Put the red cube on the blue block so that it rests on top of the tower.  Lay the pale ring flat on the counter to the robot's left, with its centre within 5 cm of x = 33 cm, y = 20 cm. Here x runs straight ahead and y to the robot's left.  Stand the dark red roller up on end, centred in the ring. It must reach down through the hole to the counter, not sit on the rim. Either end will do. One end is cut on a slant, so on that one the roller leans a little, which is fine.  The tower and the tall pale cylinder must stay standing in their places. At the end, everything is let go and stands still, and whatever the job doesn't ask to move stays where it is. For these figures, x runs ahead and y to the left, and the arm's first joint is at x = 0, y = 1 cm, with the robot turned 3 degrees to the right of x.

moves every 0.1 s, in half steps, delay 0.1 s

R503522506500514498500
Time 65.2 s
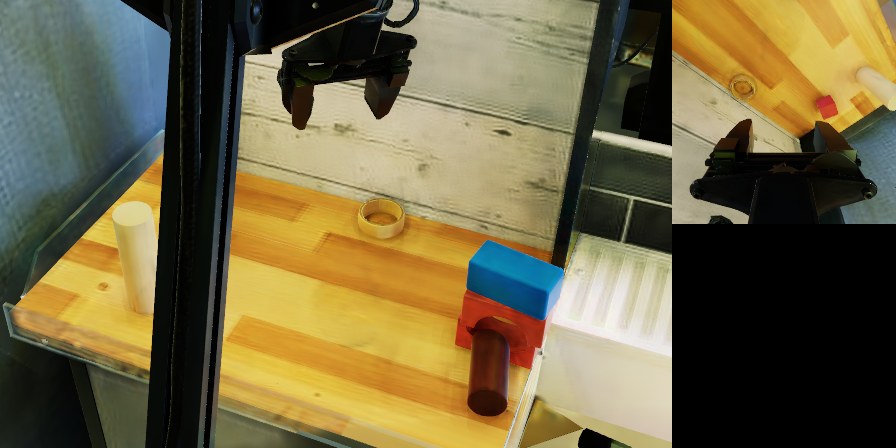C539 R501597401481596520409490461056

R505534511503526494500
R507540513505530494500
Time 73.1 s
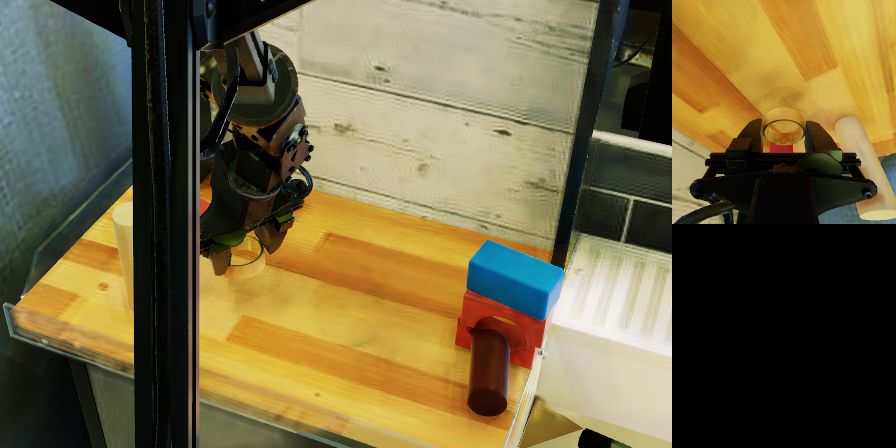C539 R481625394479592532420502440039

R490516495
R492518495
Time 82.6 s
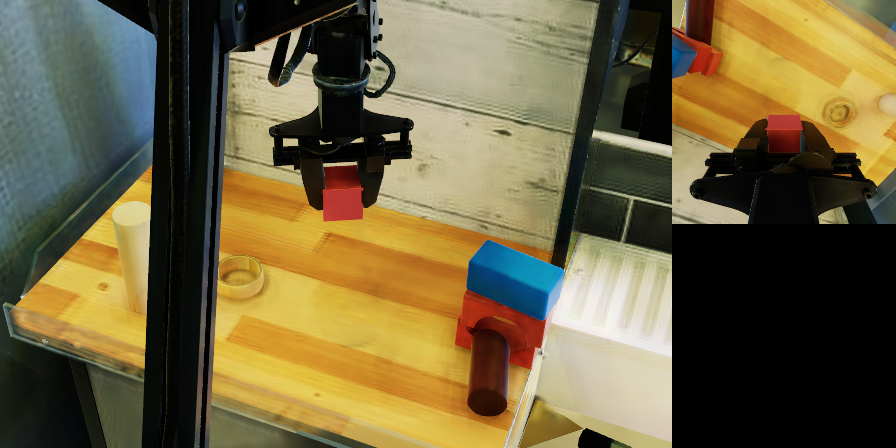C539 R505608389500600499400500499029

R544476476502526500490
R550476477502526500490
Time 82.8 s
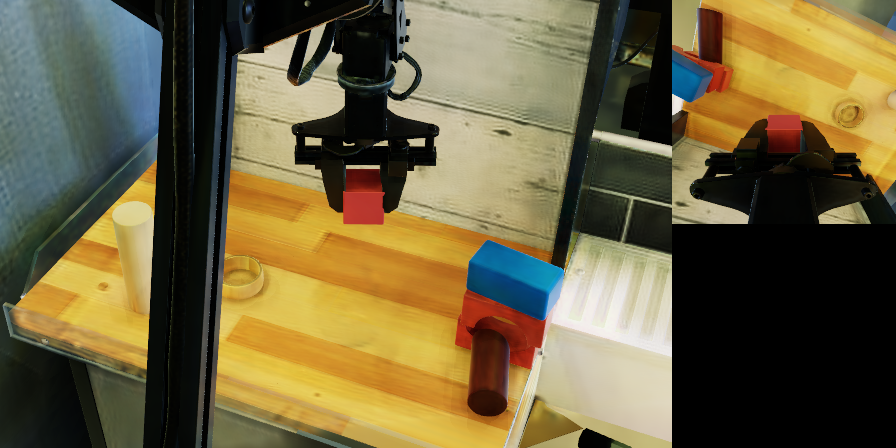C539 R510607387500600499400500509029

R559476469502536500490
R544480478502526500490
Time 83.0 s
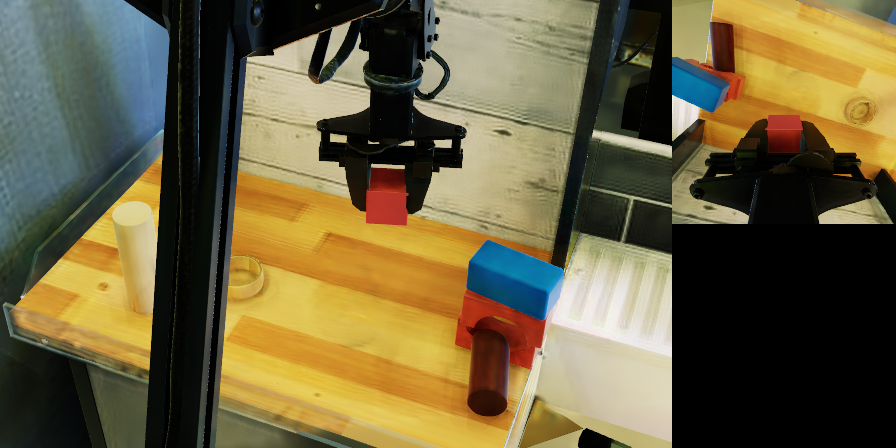C539 R513606385500600499401500517029

R551480473502528500490
R557480467500534500490
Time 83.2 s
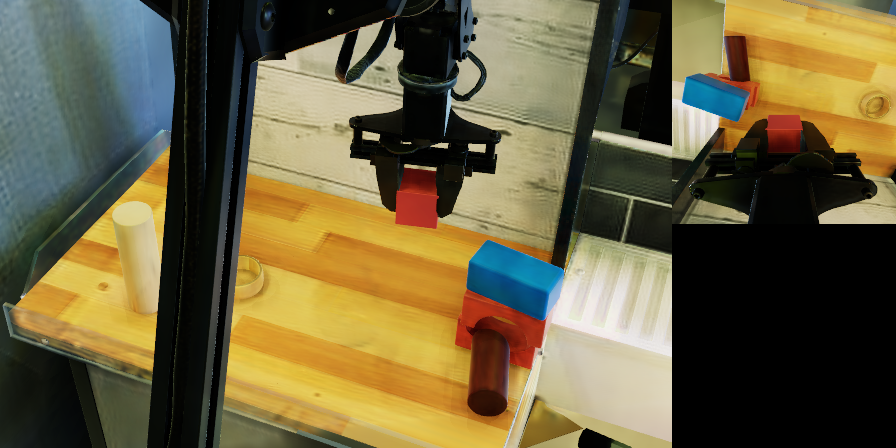C539 R518604382500600499404500527029

R542482476500526500490
R544486476502526500490
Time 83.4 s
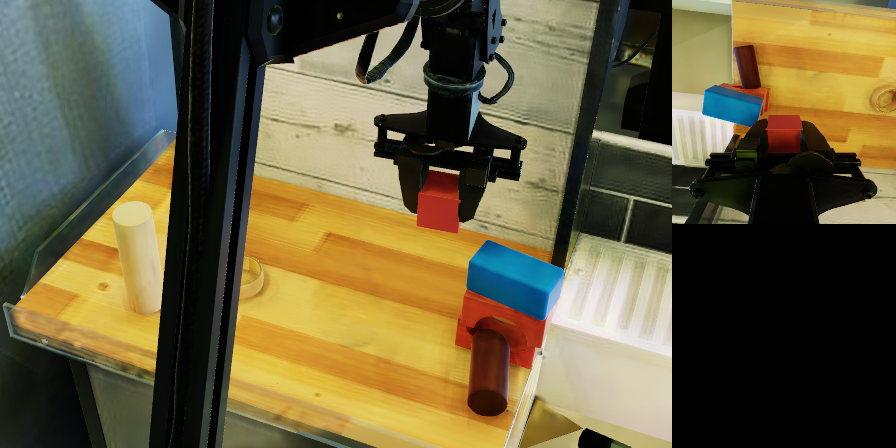C539 R522603380500600499406500535029

R544488476502526500490
R542488476502524500490
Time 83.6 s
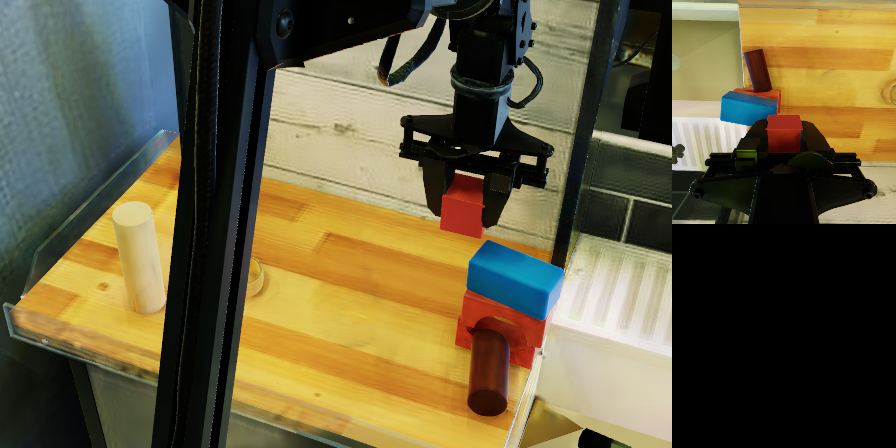C539 R527603378500600499410500543029

R534490479500518500490
R523498486500514500490
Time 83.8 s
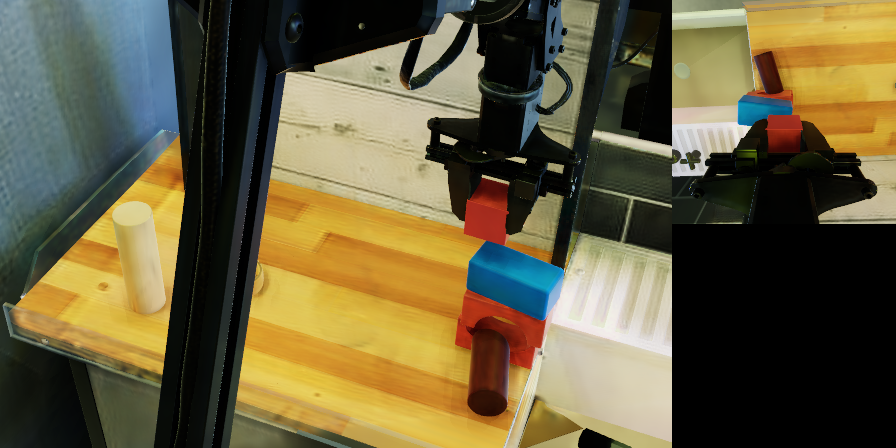C539 R529603376500600499412500547029

R517504492500512500490
R519506492502510500490
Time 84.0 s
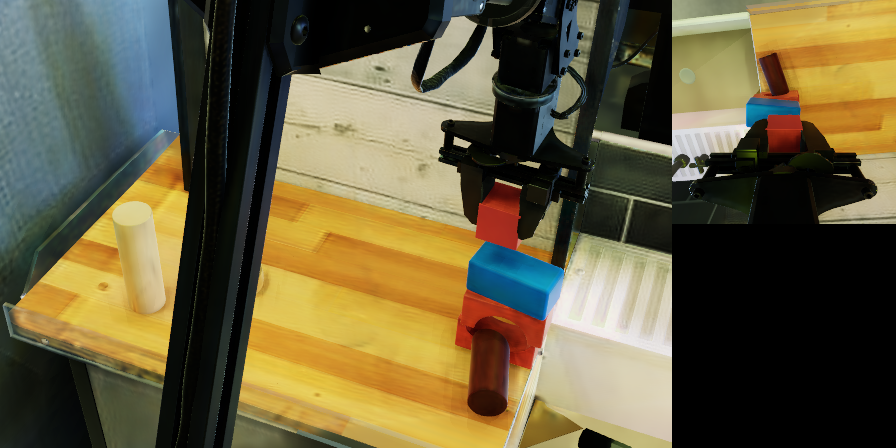C539 R530603375500600499414500550029

R517508494500508500490
R513508495500508500490
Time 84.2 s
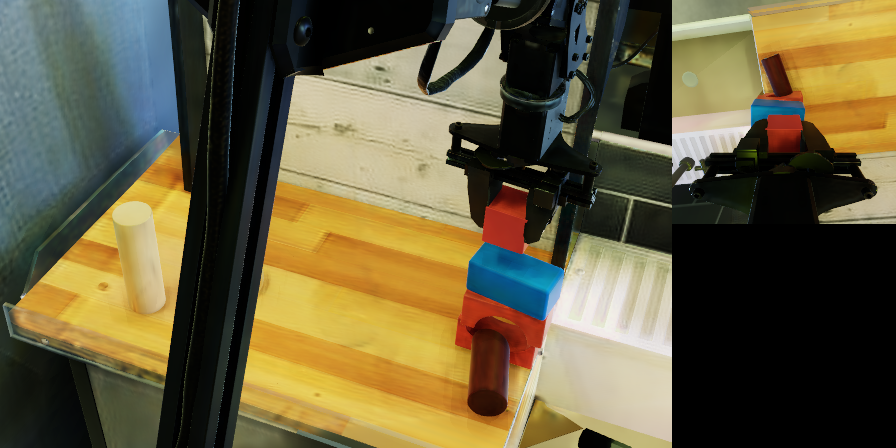C539 R531603375499600499414500552029

R508508499502506500490
R508512499502506500490
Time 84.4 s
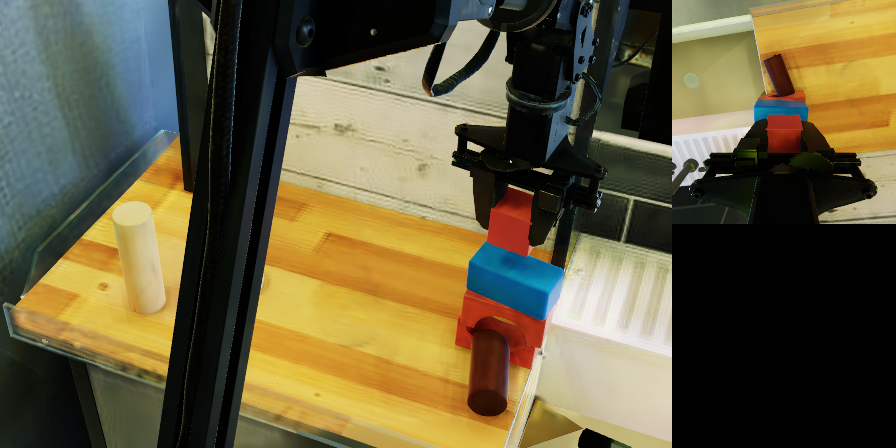C539 R532603375500600499415500553029

R508514497500506500490
R506508497
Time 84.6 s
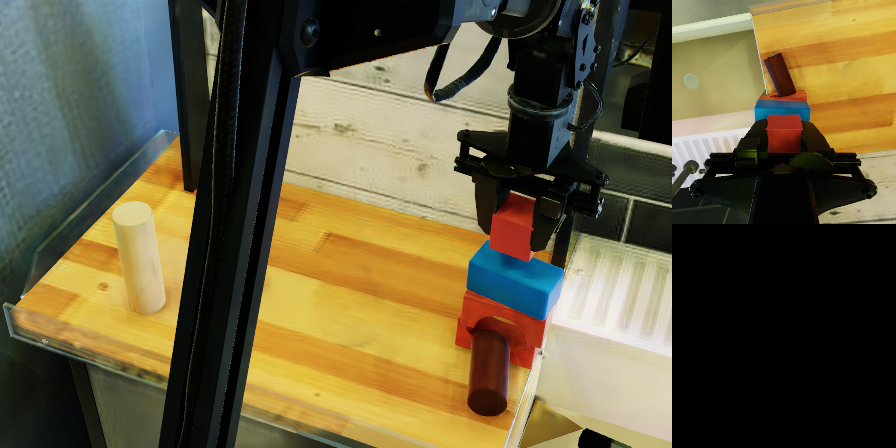C539 R532605374500600499416500554029

R504502498
R504498498
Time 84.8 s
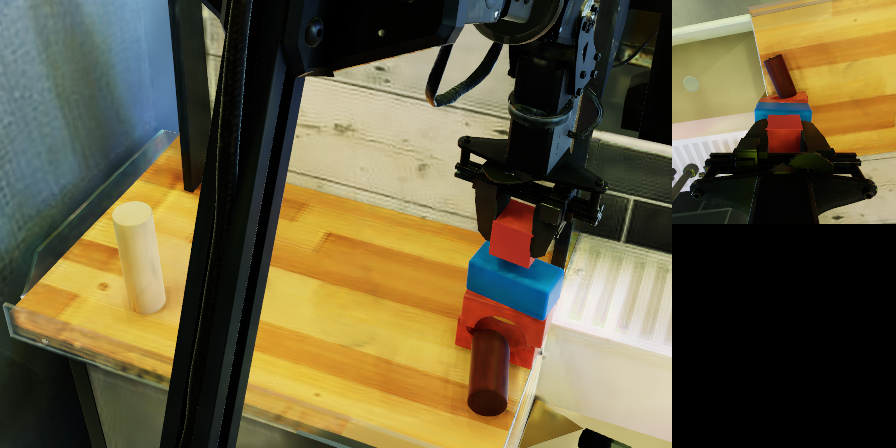C539 R532605374499600499416500554029

R506498499
R504500500
R504500500
R504498500
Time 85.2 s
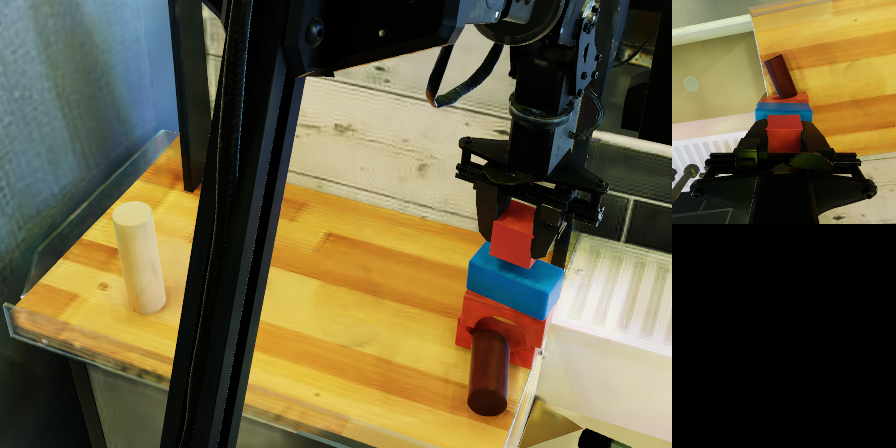C539 R532605374500600499416500555029

hold
hold
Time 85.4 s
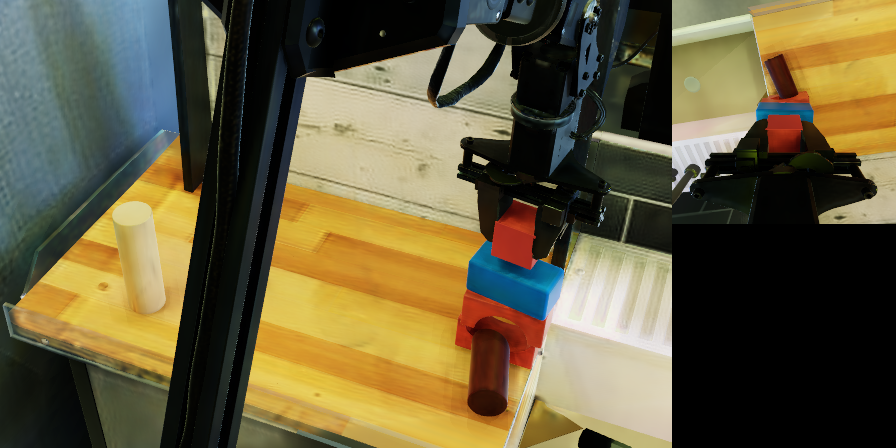C539 R533605374500600499417500555029

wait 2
R498506502502502500490
R498512502
R494514499502502502490
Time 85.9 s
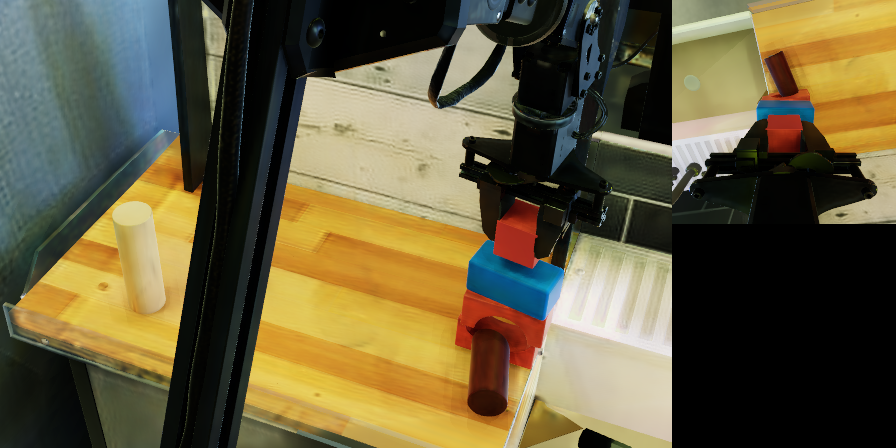C539 R533606374501600500417500556029

R494514499
R496512500
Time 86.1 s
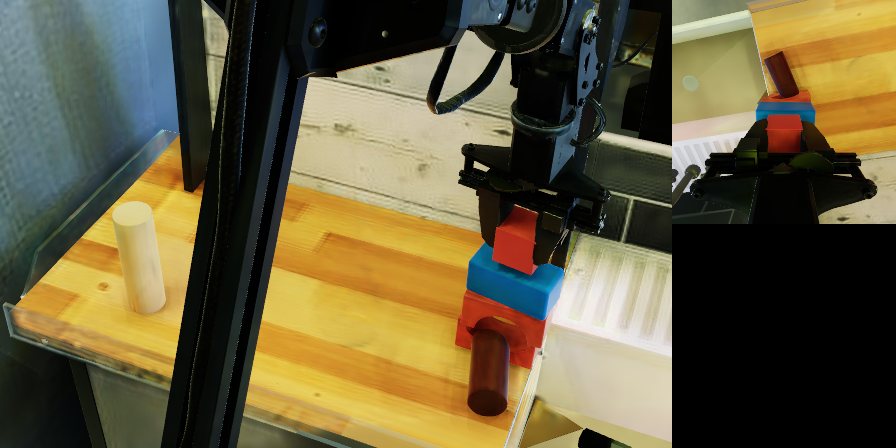C539 R533607374501600500417500556029

R496512500
R496508500
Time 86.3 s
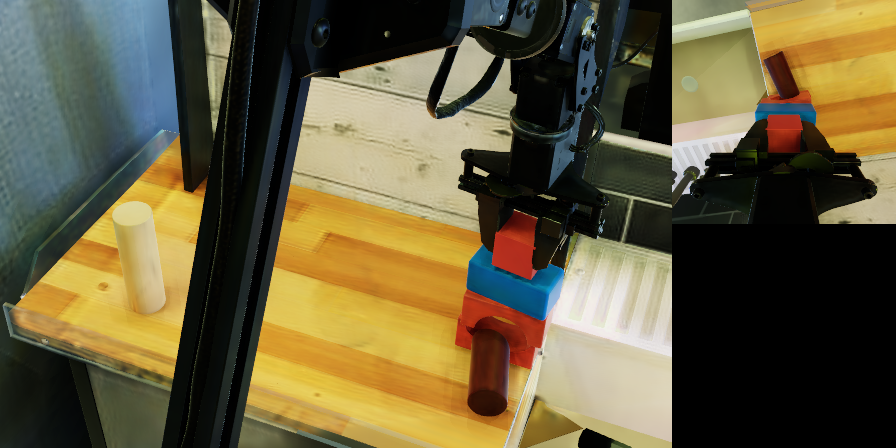C539 R533608374501600500417500556029

hold
R498500500500500502518
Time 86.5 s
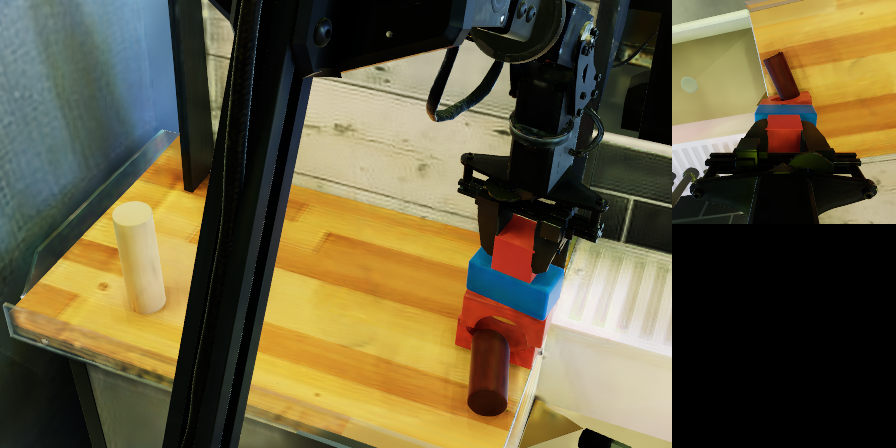C539 R533609374501600500417500556029

R498500500500500502518
R496502500500500502515
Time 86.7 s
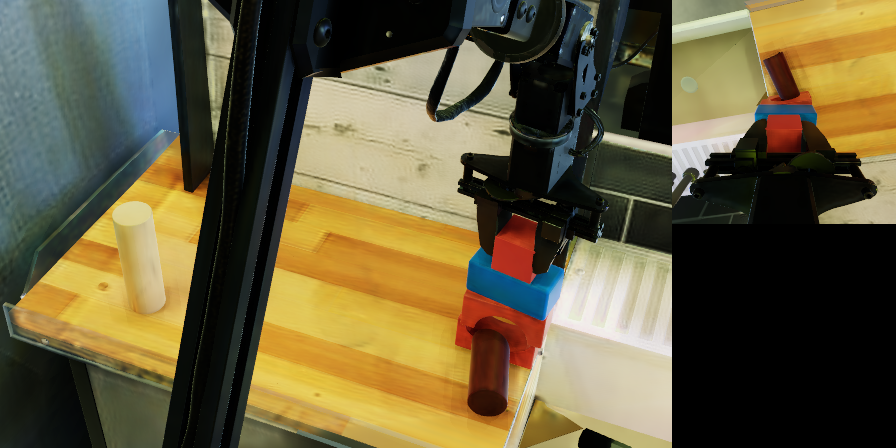C539 R533609374501600500417500556044

hold
hold
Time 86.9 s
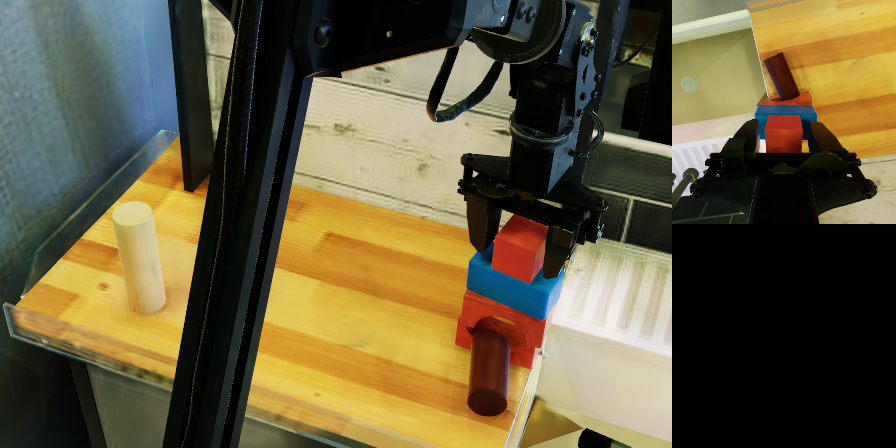C539 R533609374500600500417500556046

hold
hold
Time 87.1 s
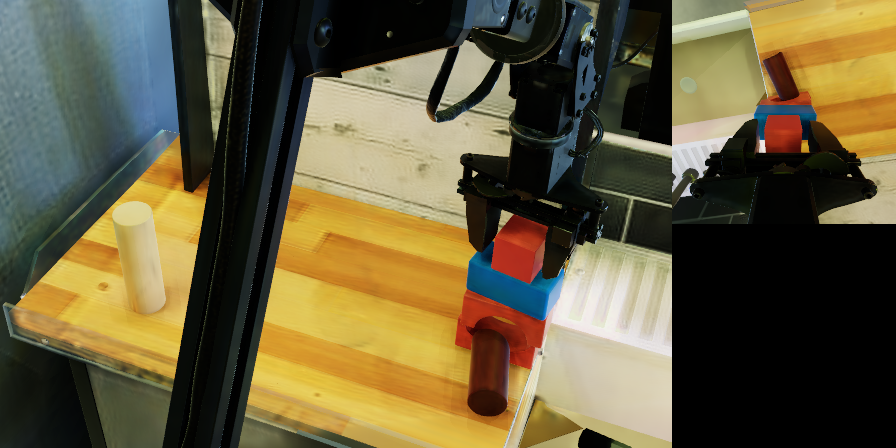C539 R533609374500600500417500556046

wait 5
R502466504502500500500
R501432506504500498500
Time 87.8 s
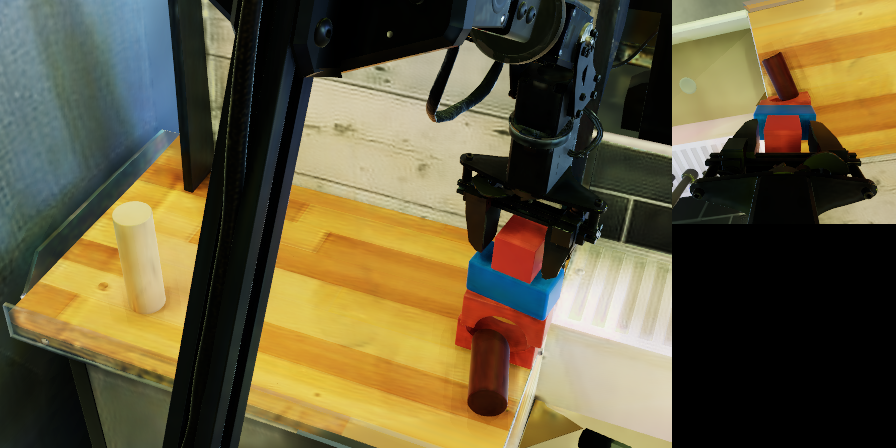C539 R532608373498600498417500556046

R498432498506496497500
R499442492509490495500
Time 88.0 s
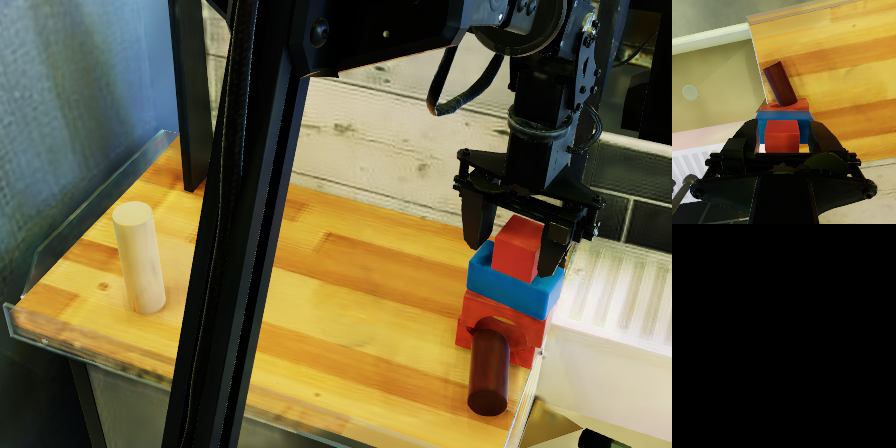C539 R532604373499600499417499556046

R494458479511486495500
R493470473513486493500
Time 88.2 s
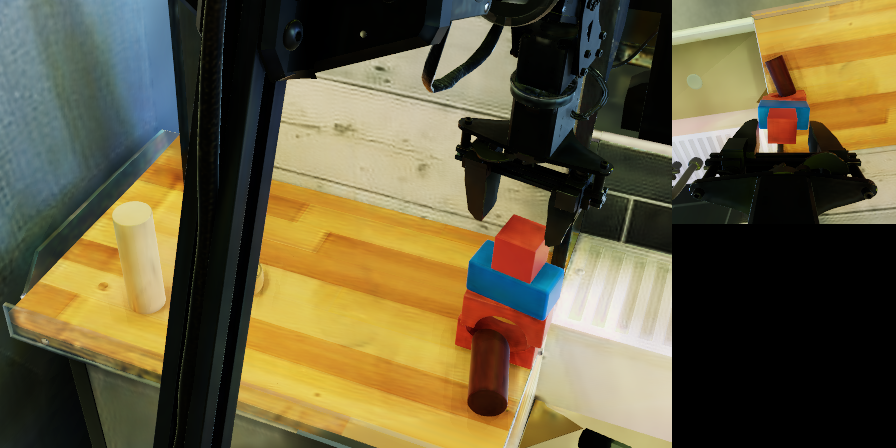C539 R531599371500600502413499550046

R491490467513486493500
R491502469515486493500
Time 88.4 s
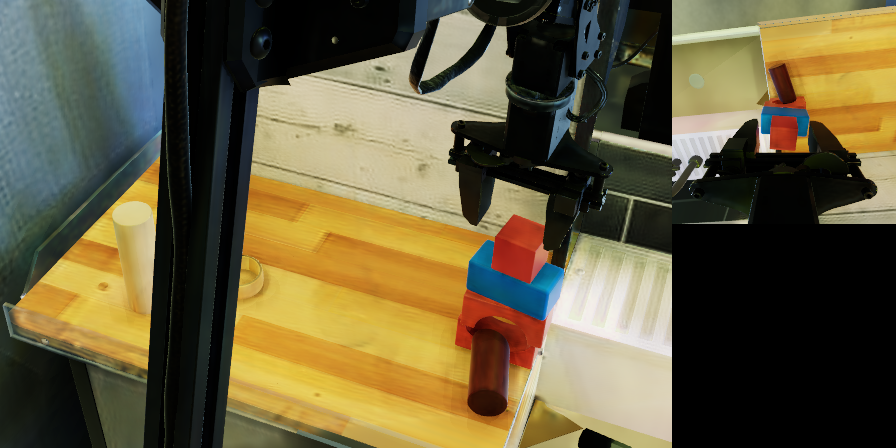C539 R530599369501600505411499546046

R491528469515484493506
R493550473517480492506
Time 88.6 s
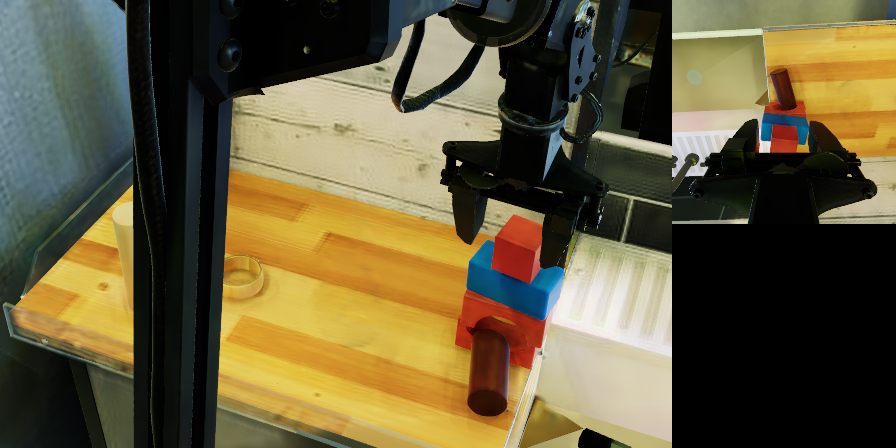C539 R528603365503599513408498539050

R494544477513484493500
R496542484511486495500
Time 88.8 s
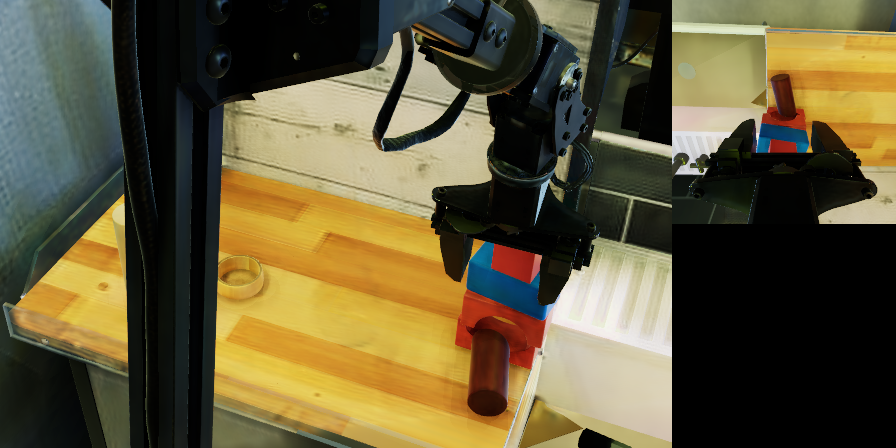C539 R527608363504598517406498533051

R499544494513484495500
R499546492508486497500
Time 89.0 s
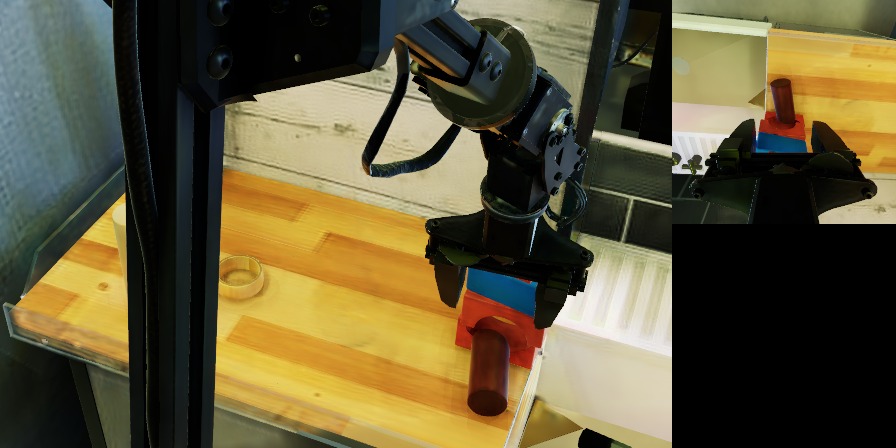C539 R527611363505597523404499527051

R501538492506490497500
R501528494
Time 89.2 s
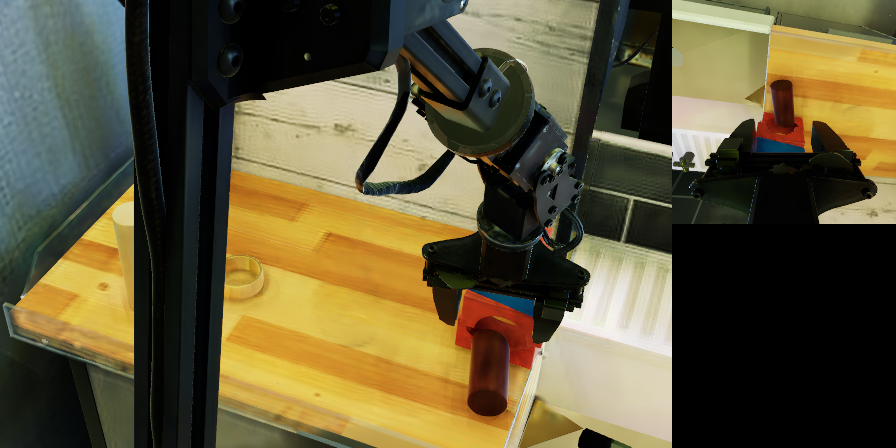C539 R527614362505597525403499524051

R502522496502496498505
R502520500504494498505
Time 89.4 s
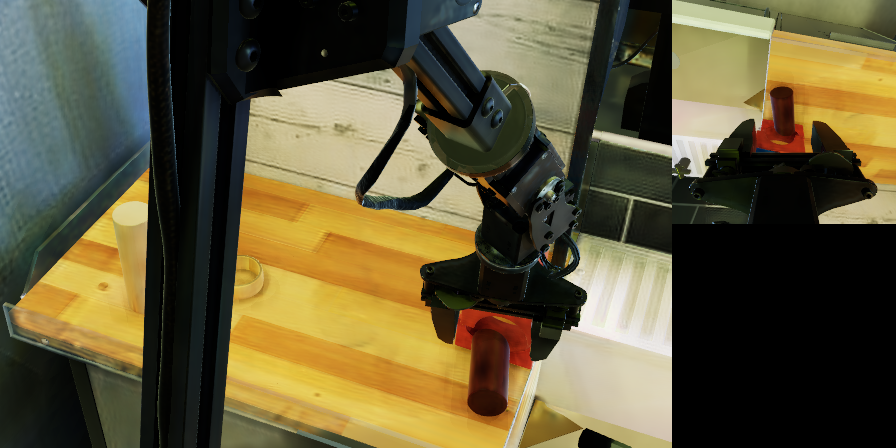C539 R527617362505596526403499522054

R502520498502496498500
R502516498502496498500
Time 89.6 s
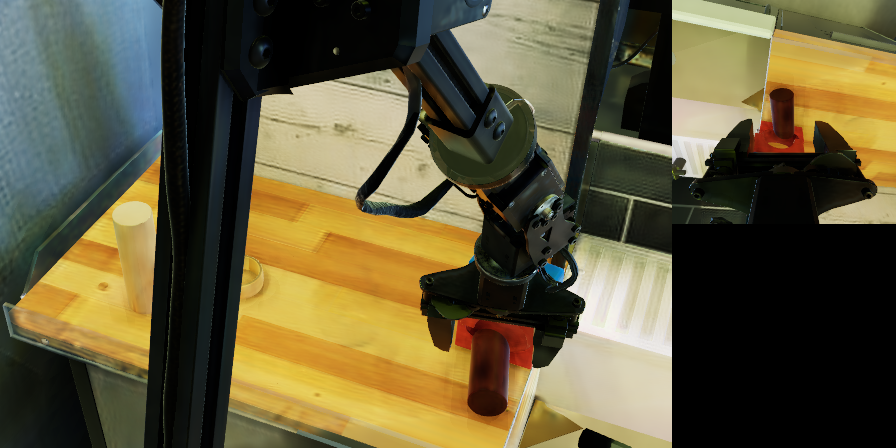C539 R527619362505596527402499521056

R500516500
R500516500502496498500
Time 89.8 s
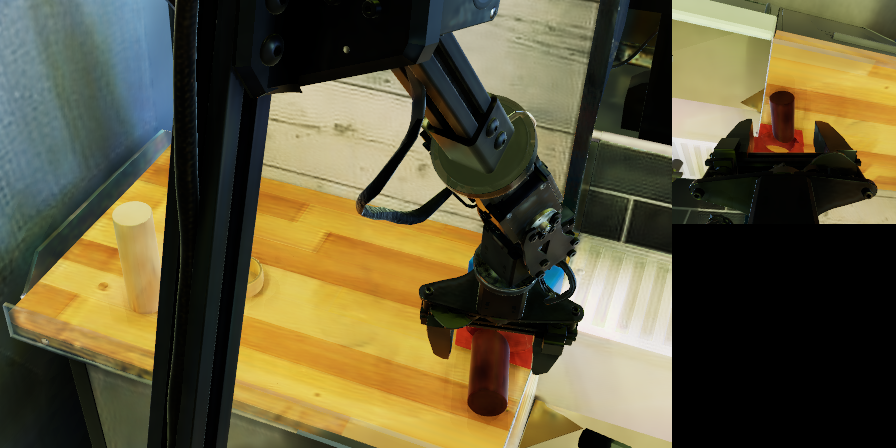C539 R527620362505596528402499520056

R502516498
R502510498
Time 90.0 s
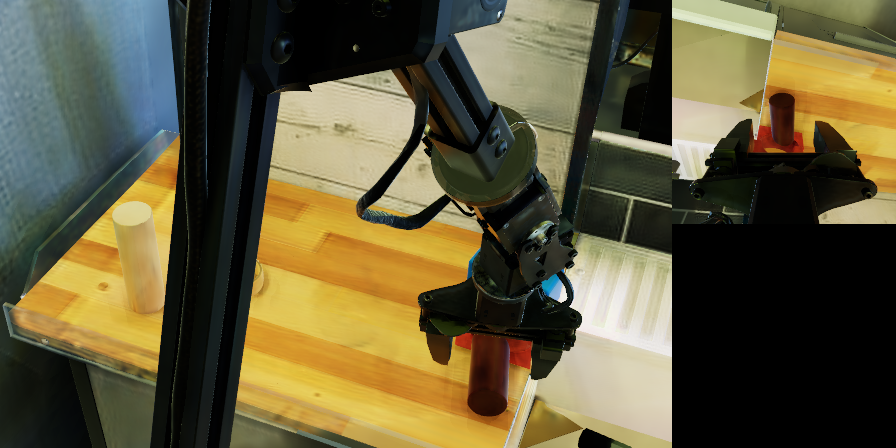C539 R527622362505596528402500519056

R502504498
hold
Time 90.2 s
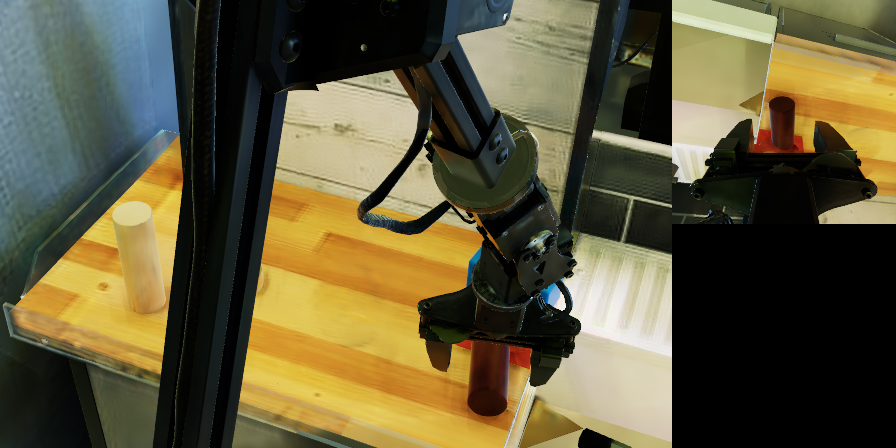C539 R527622362505596528402500519056

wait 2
R502516502
R502528502
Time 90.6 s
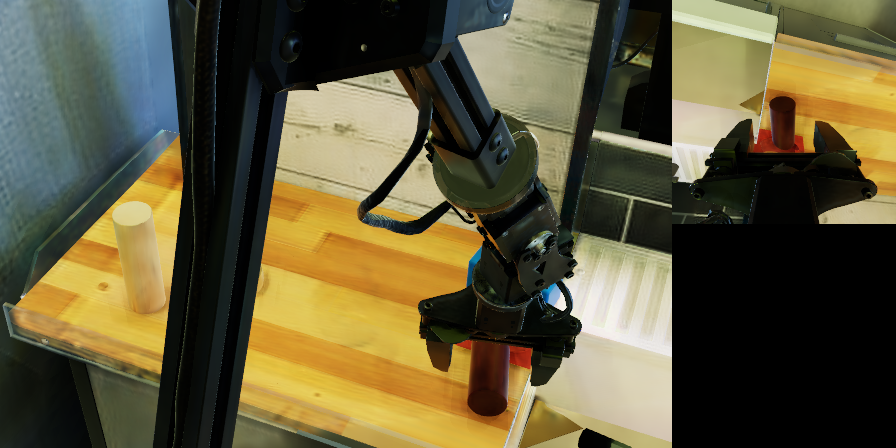C539 R528623362506596529402500519056

R500530498
R500524498
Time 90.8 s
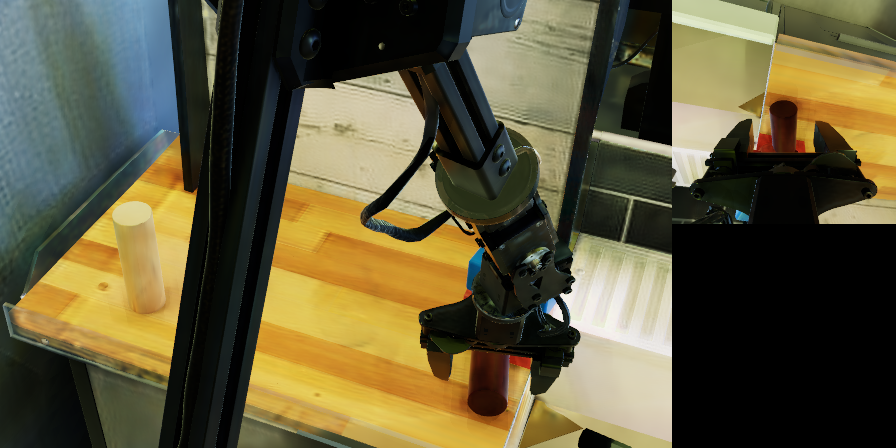C539 R528626362505596529402500519056

R500516500
R502514500
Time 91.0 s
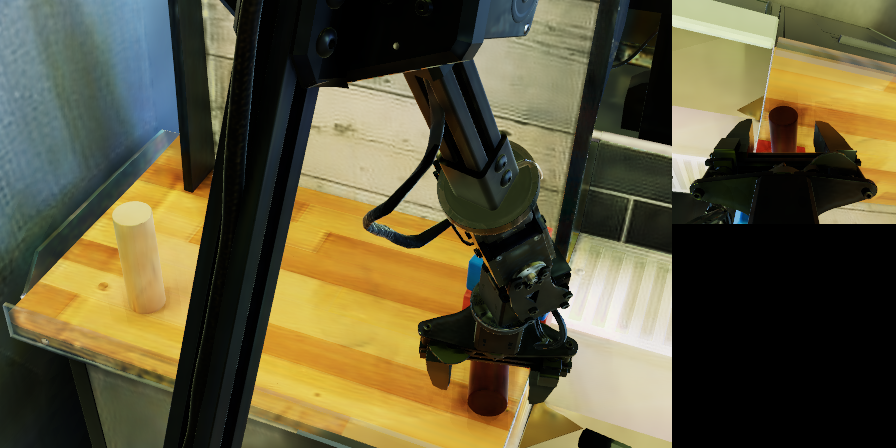C539 R527628362505596528402500519056

R500514500
R500514500
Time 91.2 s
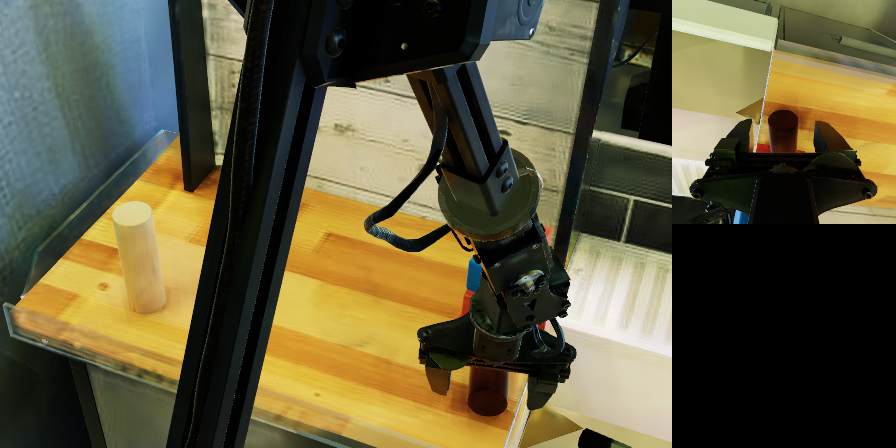C539 R527629362505596529402500519056

R500516498
R500512498
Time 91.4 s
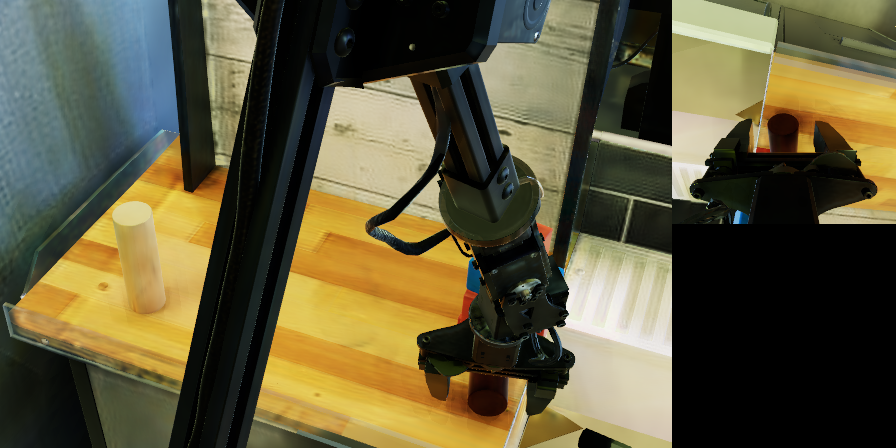C539 R527630362505596529402500519056

R500506498500500500460
R500502500500500500460
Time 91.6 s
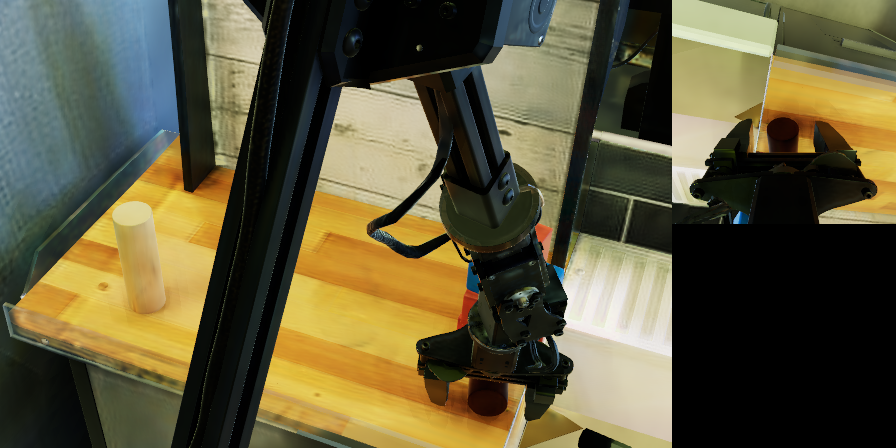C539 R527631362505596529402500519043

R500500500500500500460
R500500500500500500474
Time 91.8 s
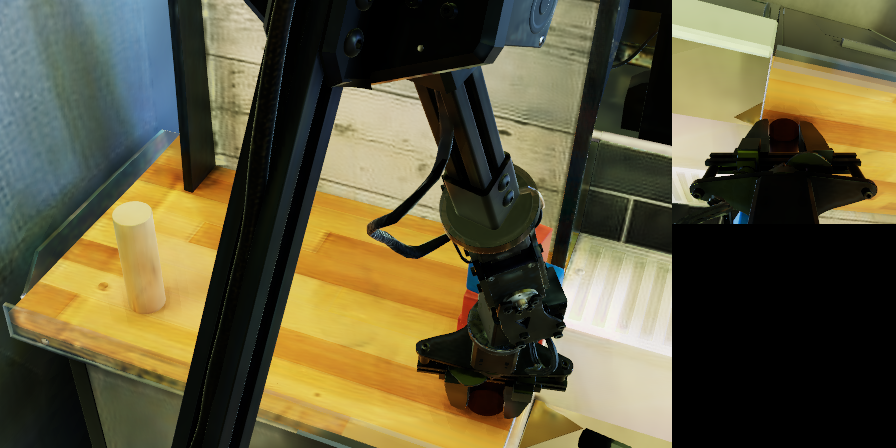C539 R527631362505596529402500519027

R502500500500500500474
R500500500500500500474
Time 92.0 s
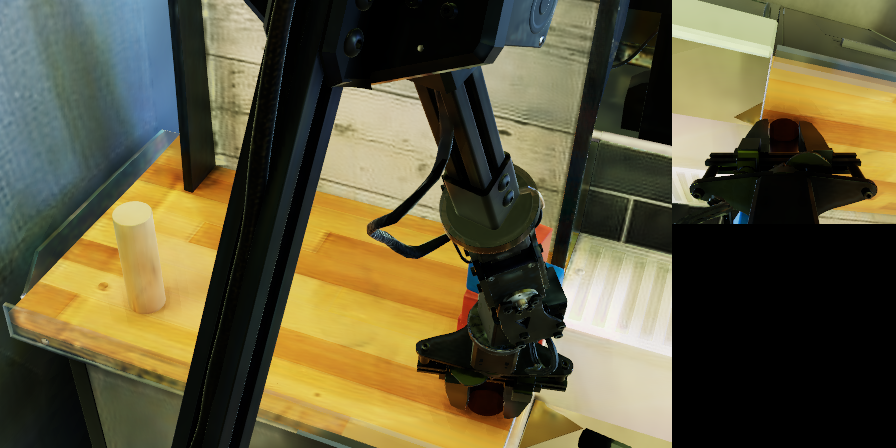C539 R527631362505596529402500519027

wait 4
R500494498502500498490
R501486494
R498486482
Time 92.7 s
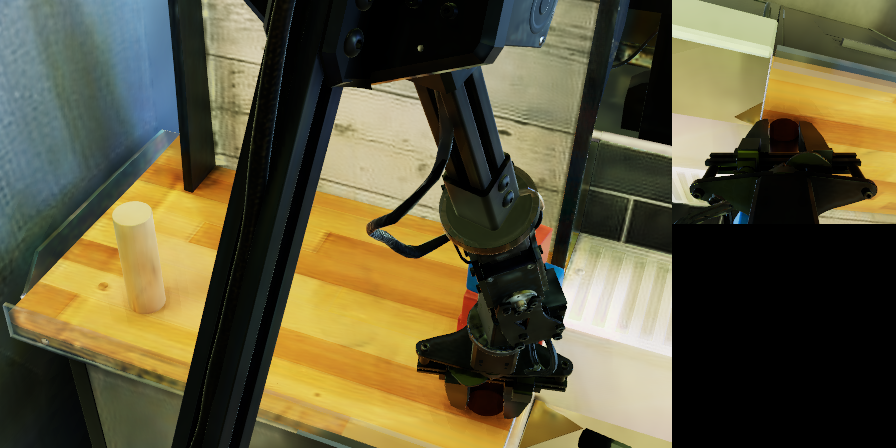C539 R527631361505596529402500519027

R495492467
R497490470
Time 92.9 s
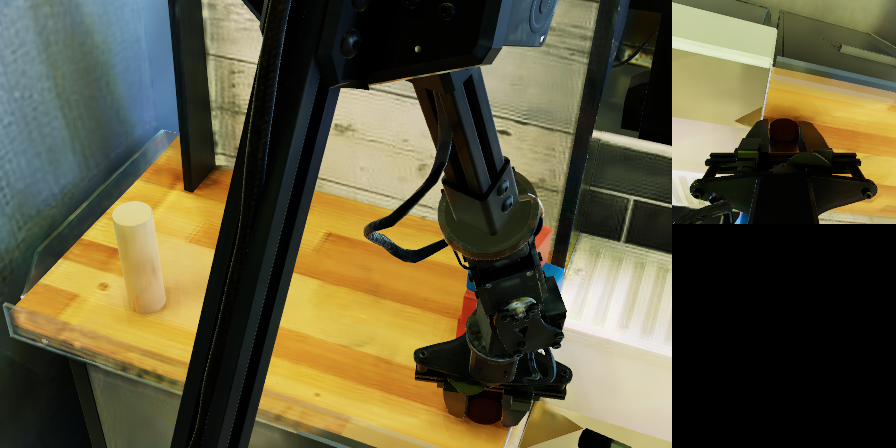C539 R526631357504596528402499518027

R498488476
R496478482
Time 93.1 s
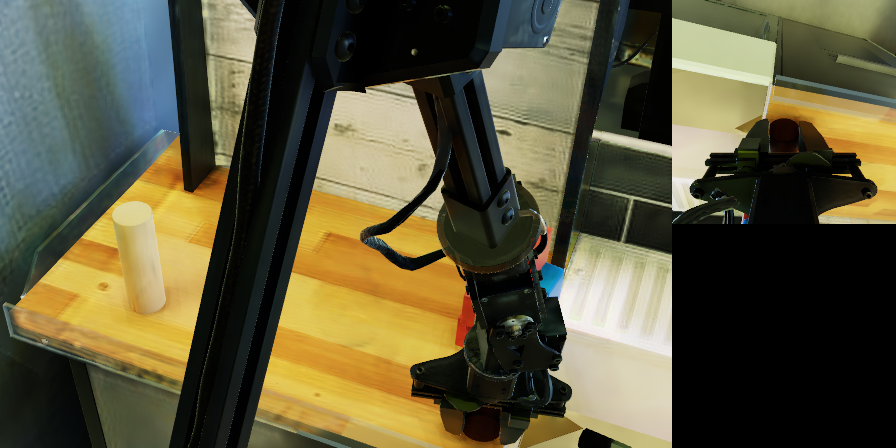C539 R525630354504596527402499519027

R493466489500500500490
R482456500493502509490
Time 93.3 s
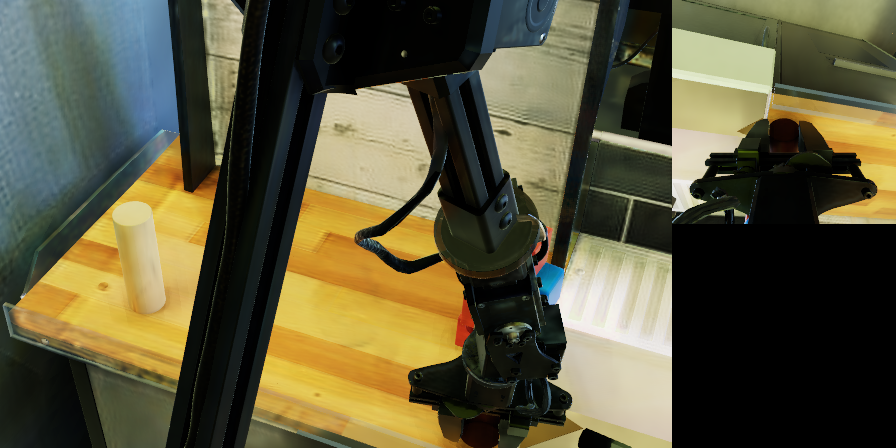C539 R525627353503597525403497523027

R471452507486504517490
R467454511484504517490
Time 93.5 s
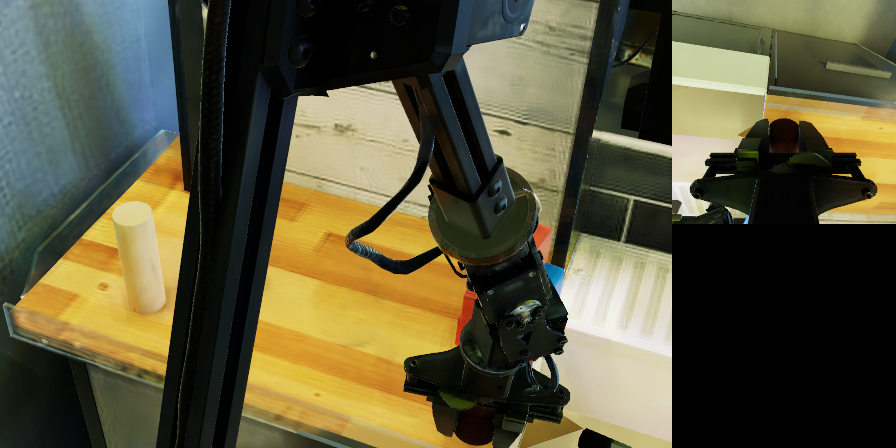C539 R521624351495598518404490528027

R464456515485504515490
R462458516484502517490
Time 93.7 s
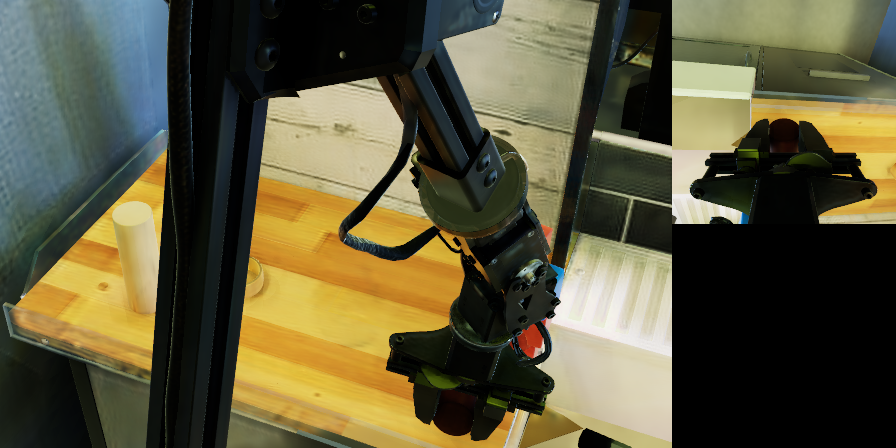C539 R518622351491599514406487531027

R458460516482502518490
R456466520482506520490
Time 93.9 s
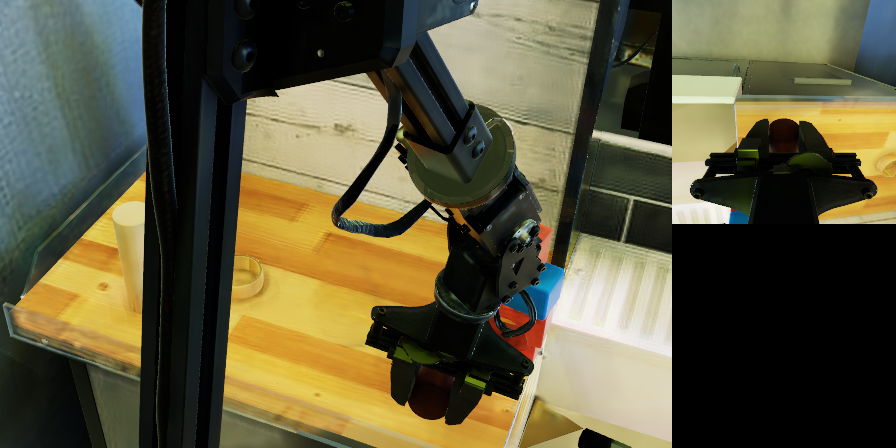C539 R514618352482598507408481536027

R452472524482508522490
R451476526482508520490
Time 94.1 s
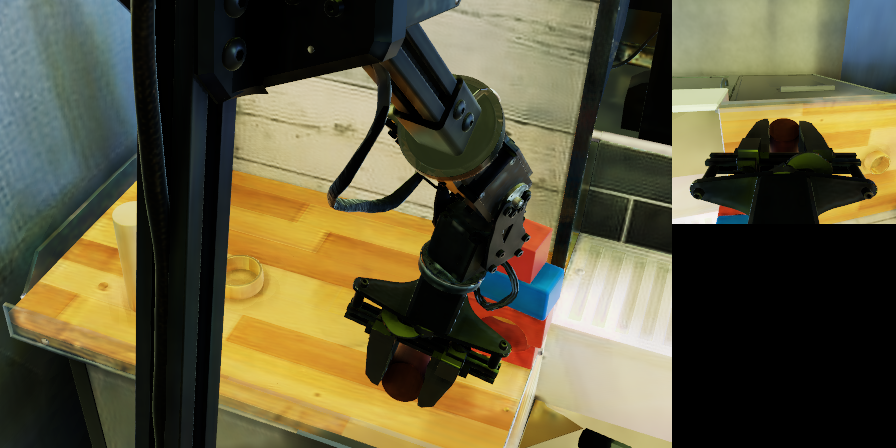C539 R509615354474596500412476542027

R453476526482506520490
R453476530482506522490
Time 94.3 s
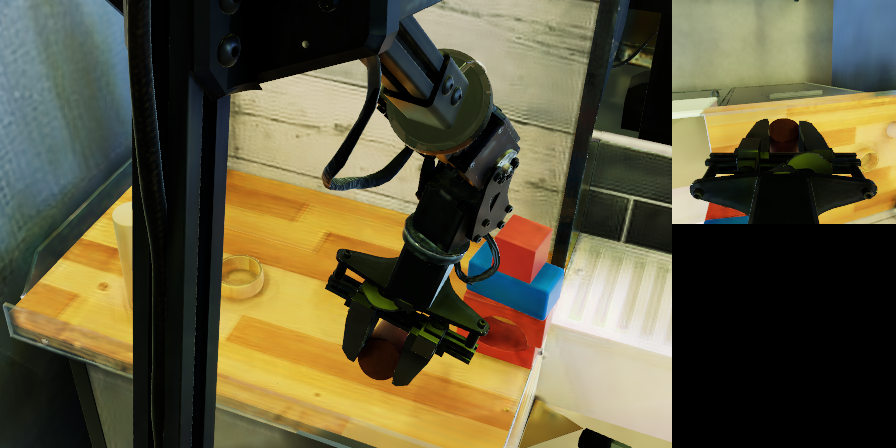C539 R504612356466594495416472546027

R453480530480508522490
R453484534480506522490
